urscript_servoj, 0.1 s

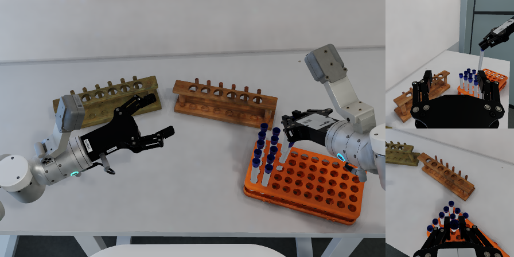R joints 66 65 -65 -122 103 39 -35, 486 -147 225, 69 35 -63, 45 -89 1, 14. L joints -58 63 79 -95 -72 -23 -31, 483 89 242, 44 -89 10, -89 -45 0, 72. Camera 24 7 878, 56 3 -83, 1 -100 -3
servoj([1.1456, 1.1355, -1.1285, -2.1316, 1.7909, 0.6879, -0.6059]) # right
rq_move(206) # right
servoj([-1.0038, 1.1021, 1.3735, -1.6647, -1.2524, -0.4059, -0.5359]) # left
rq_move(2) # left

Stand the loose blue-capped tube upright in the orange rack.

servoj([1.0819, 1.1368, -1.1715, -2.1140, 1.7051, 0.6249, -0.5561]) # right
rq_move(255) # right
rq_move(1) # left
